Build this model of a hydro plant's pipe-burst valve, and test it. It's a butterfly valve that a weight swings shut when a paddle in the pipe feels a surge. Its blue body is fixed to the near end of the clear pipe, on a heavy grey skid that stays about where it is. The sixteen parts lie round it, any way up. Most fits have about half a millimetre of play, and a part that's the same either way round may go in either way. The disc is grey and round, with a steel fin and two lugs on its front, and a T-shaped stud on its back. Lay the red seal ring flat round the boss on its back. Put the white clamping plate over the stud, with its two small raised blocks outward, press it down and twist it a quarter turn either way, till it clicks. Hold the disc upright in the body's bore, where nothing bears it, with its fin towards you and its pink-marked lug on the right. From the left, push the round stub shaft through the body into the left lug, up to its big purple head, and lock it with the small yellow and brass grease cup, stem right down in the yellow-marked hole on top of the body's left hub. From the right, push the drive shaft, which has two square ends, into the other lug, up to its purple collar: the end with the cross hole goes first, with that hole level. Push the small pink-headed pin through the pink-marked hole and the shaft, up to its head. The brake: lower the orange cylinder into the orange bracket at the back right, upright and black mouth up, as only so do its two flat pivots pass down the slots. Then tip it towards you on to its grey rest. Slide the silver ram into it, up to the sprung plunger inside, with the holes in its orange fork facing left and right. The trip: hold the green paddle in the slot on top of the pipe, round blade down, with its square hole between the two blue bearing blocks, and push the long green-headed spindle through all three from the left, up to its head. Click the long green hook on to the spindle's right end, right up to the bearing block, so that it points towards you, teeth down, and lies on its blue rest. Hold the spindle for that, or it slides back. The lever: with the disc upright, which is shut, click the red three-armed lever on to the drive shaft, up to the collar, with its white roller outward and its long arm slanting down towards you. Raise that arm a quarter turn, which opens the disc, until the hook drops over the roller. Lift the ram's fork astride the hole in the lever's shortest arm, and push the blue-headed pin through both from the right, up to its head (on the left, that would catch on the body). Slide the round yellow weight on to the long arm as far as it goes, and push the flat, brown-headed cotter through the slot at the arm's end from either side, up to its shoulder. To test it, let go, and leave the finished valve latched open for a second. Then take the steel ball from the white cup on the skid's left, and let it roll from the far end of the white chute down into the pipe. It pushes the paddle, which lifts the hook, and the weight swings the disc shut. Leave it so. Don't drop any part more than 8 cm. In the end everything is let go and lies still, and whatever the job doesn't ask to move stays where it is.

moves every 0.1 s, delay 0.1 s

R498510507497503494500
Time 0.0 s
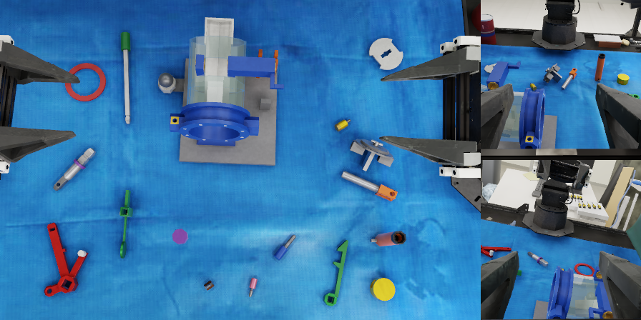C578 R546621290400498498498478597057 L460628292600505501501495400057

R497519514493506488500
R497526520491509485500
R497525522490510484500
R498521521490509486500
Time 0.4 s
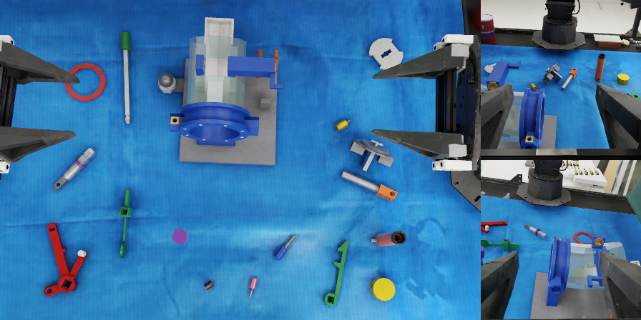C578 R545629295401514505503486599057 L460628292600505501501495400057

R499518520491509487500
R501518520491509488500
R502520521490510487500
R503521522490511487500
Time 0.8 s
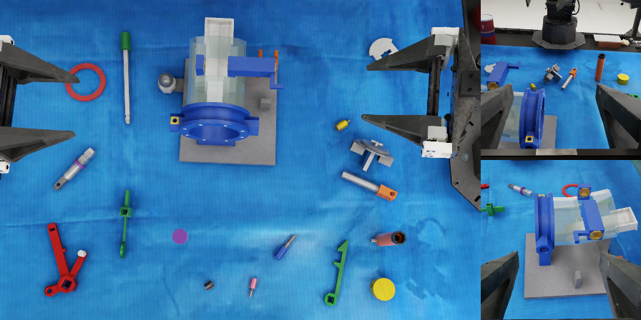C578 R546639302406533513512496599057 L460628292600505501501495400057

R504521522491511486500
R506521523492512486500
R507521525492512486500
R508520526493512486500
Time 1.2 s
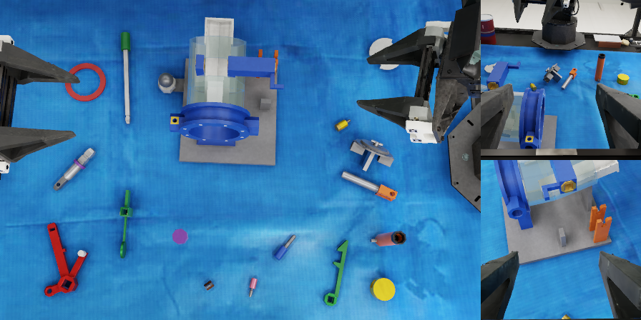C578 R549650310417552521527505596057 L460628292600505501501495400057

R510521527492513487500
R511521527493513487500
R512520527493513487500
R514520527493513487500
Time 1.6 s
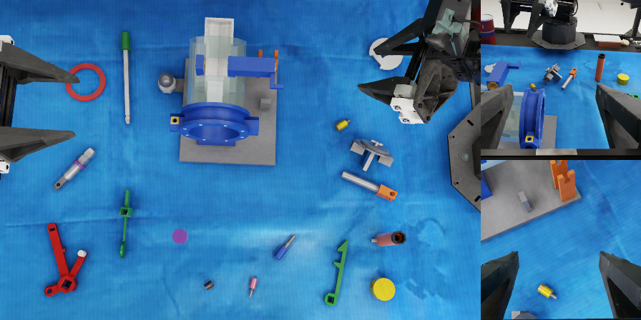C578 R554660319433569527543507590057 L460628292600505501501495400057

R516520528493513487500
R509510519496508492500
R510510519496509493500
R513514521495510491500
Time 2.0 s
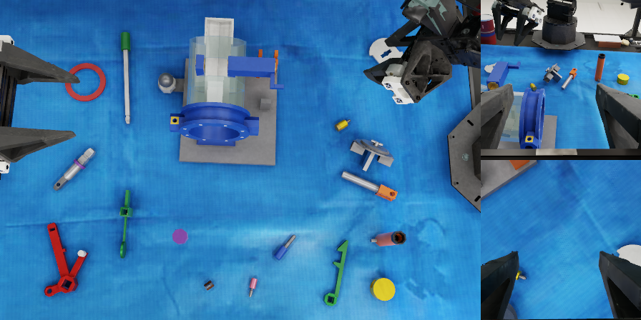C578 R560668327449581529557507582057 L460628292600505501501495400057

R510509518497508493500
R513511518496509493500
R516515519495510491500
R513510517496509493500
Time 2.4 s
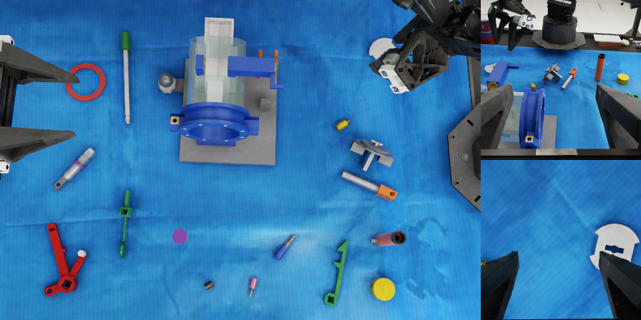C578 R565675332462588528566505575057 L460628292600505501501495400057

R512509516496508493500
R511510514496507493500
R512511515496508494500
R507506511498505496500
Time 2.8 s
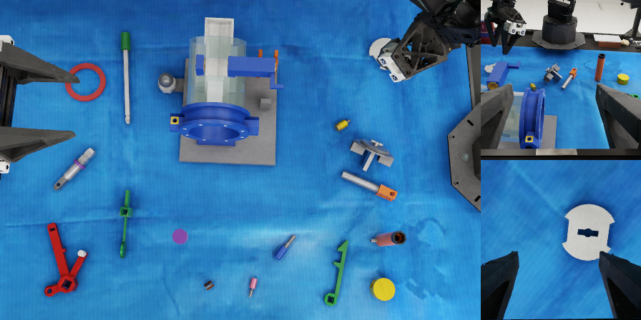C578 R571681337475593525574502567057 L460628292600505501501495400057

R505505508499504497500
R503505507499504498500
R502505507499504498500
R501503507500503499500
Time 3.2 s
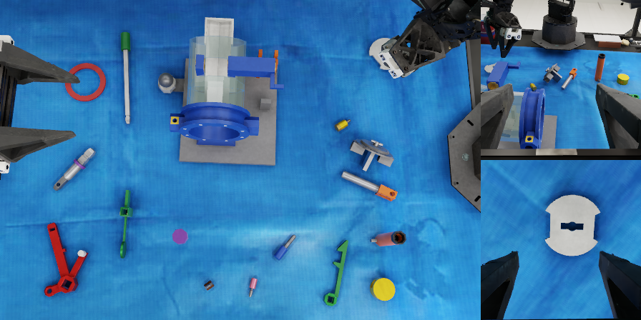C578 R575685339481596523578500562057 L460628292600505501501495400057

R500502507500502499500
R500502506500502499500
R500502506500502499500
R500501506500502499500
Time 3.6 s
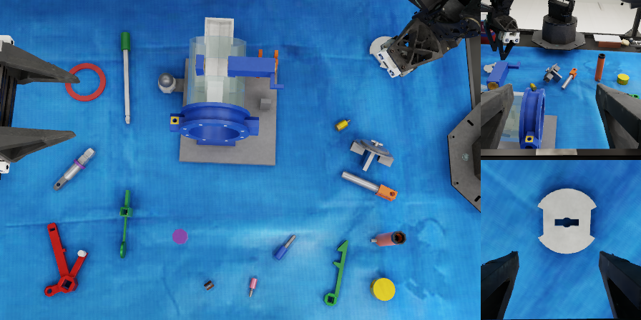C578 R576688339485597521580499560057 L460628292600505501501495400057

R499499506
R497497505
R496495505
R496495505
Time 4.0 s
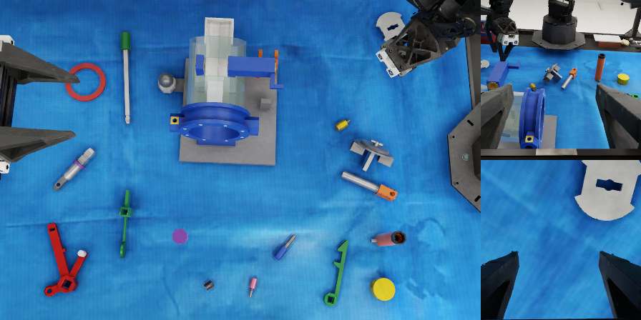C578 R577689340487597520581498559057 L460628292600505501501495400057

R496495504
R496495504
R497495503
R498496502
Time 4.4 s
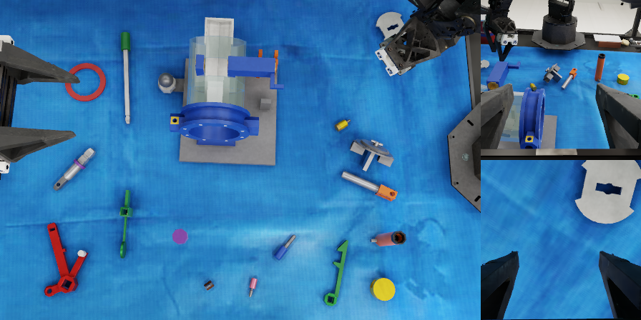C578 R576689340487597521581498559057 L460628292600505501501495400057

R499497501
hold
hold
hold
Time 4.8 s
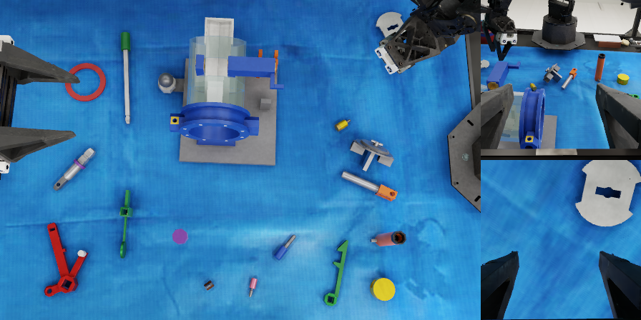C578 R576688341486597522581498559057 L460628292600505501501495400057

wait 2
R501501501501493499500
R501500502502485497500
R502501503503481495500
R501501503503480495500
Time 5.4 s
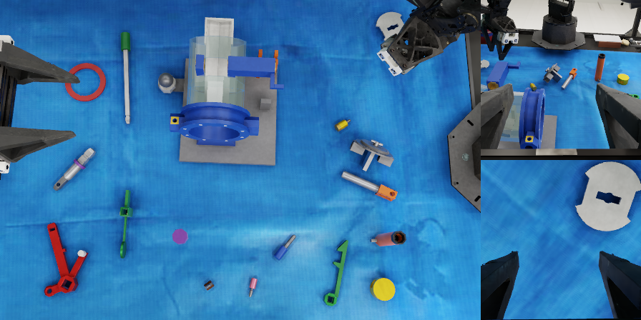C578 R576688341486597522573495568057 L460628292600505501501495400057

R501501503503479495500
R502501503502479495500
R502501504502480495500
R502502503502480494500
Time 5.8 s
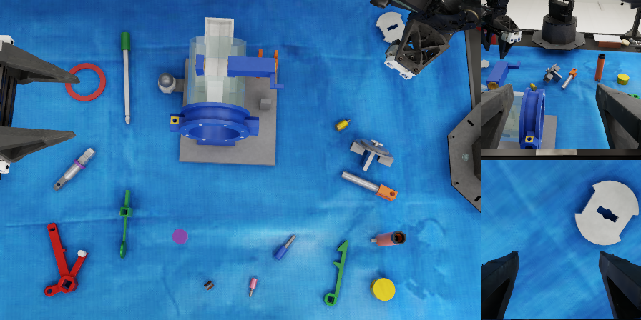C578 R576687342486596522551488585057 L460628292600505501501495400057

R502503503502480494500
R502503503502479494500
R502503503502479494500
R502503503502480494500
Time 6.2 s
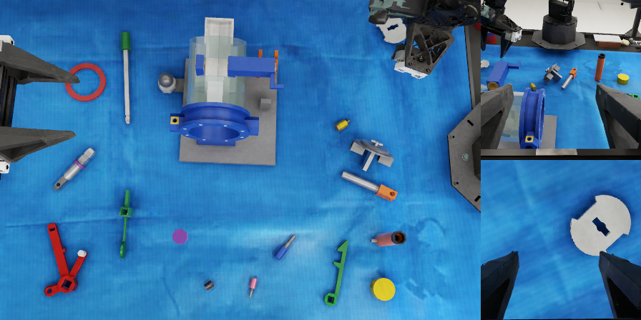C578 R576687344486597522526482595057 L460628292600505501501495400057

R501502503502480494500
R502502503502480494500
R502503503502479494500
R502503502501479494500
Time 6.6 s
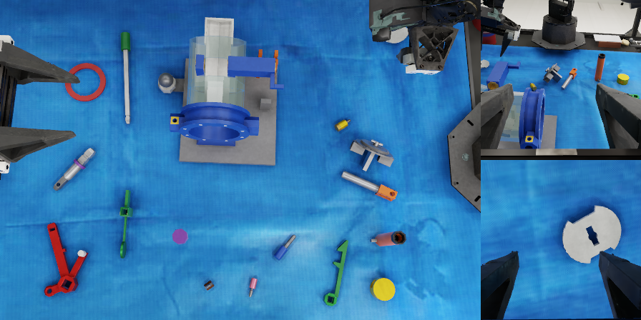C578 R577687345487597522498478597057 L460628292600505501501495400057

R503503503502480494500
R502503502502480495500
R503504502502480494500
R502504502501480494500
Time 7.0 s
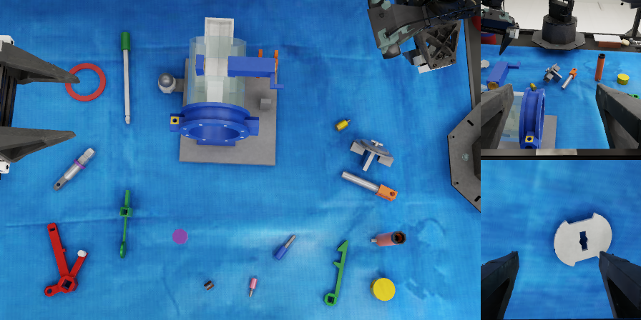C578 R577687346487597522470476592057 L460628292600505501501495400057

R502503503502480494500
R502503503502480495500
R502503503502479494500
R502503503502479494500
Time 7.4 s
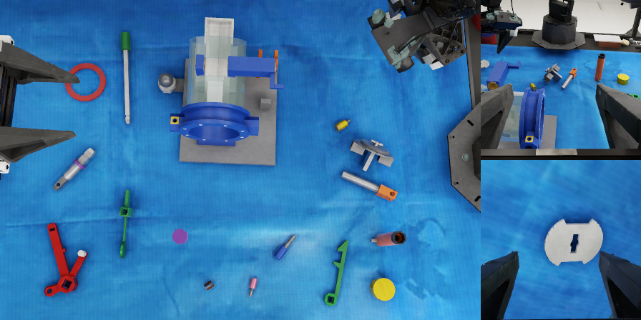C578 R577687347488597522445475580057 L460628292600505501501495400057

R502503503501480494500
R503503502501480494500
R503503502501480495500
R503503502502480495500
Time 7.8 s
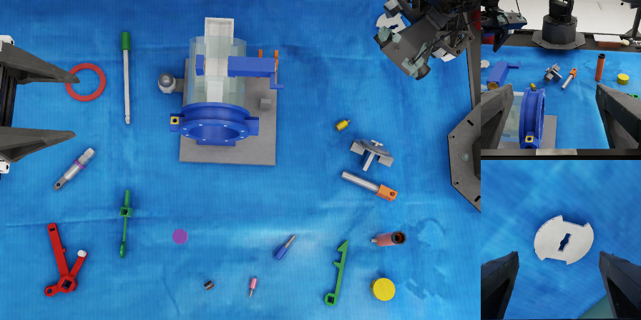C578 R578687348488597522424477561057 L460628292600505501501495400057

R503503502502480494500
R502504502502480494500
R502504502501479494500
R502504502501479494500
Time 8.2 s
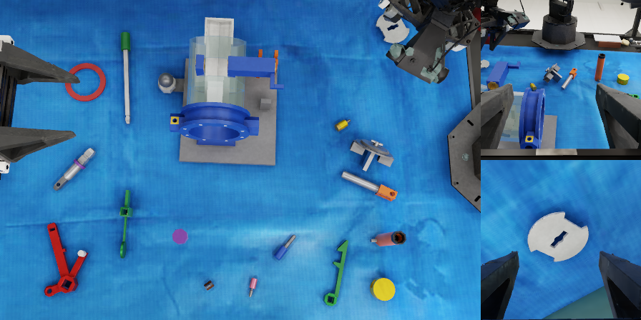C578 R578687349489597522409481537057 L460628292600505501501495400057

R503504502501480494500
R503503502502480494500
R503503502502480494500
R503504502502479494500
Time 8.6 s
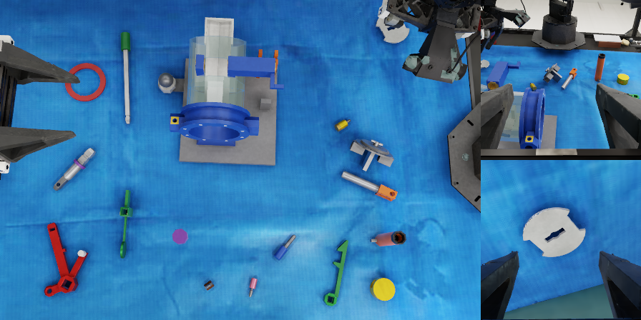C578 R578687350489597522402486511057 L460628292600505501501495400057

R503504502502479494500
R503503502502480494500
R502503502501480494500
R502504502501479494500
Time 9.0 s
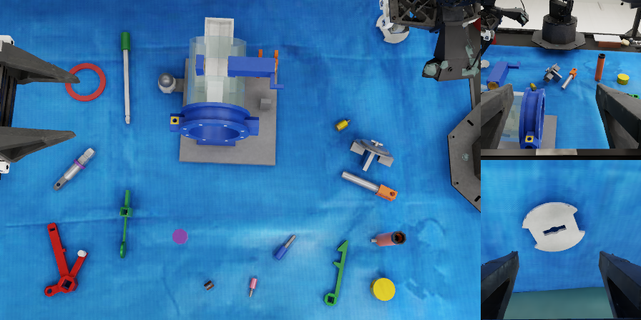C578 R579687351489597523402493484057 L460628292600505501501494400057

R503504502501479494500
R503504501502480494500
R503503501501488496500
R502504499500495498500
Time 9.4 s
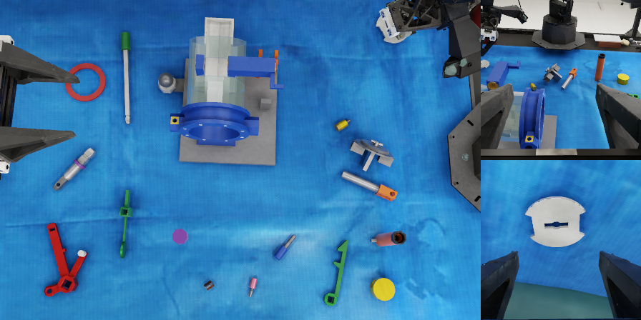C578 R579687352489597523408499461057 L460628292600505501501494400057

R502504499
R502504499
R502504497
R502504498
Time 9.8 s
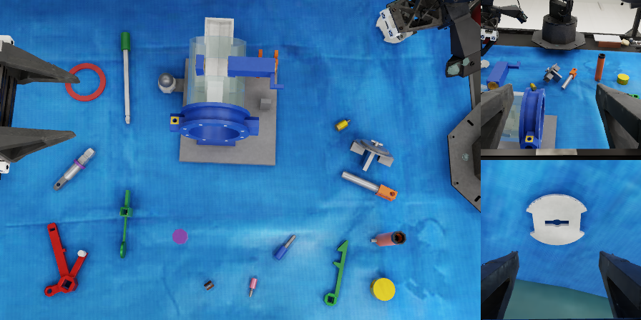C578 R579687353489596524410500457057 L460628292600505501501494400057

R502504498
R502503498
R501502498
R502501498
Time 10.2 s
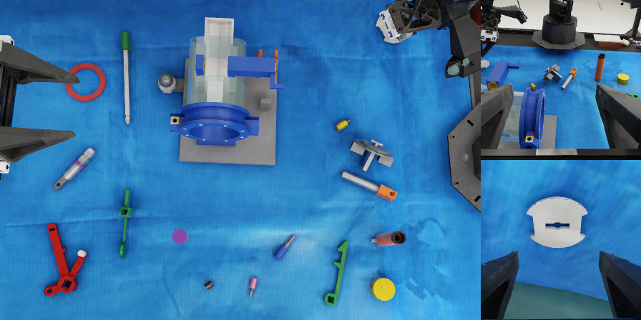C578 R580688353490597523410501457057 L460628292600505501501494400057

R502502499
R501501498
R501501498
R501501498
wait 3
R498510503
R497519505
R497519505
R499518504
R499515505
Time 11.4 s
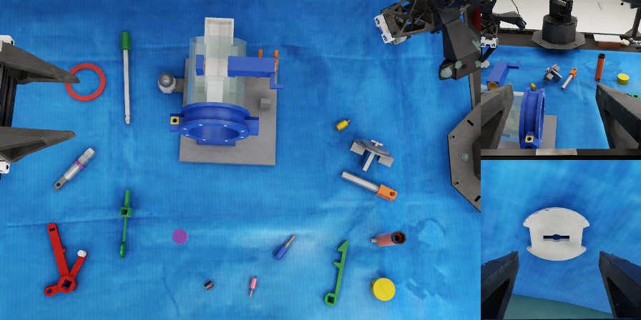C578 R579693354490597523410501456057 L460628292600505501501494400057

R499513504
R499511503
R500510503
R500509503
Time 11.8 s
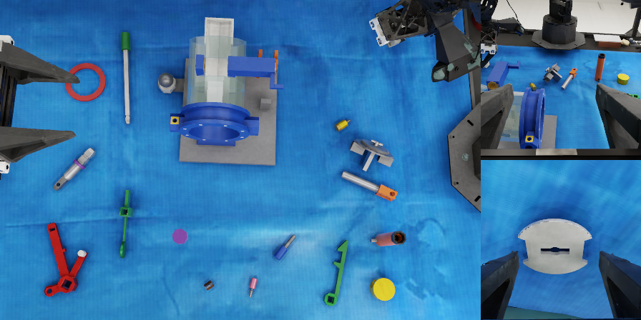C578 R578698355490597523410501456057 L460628292600505501501494400057

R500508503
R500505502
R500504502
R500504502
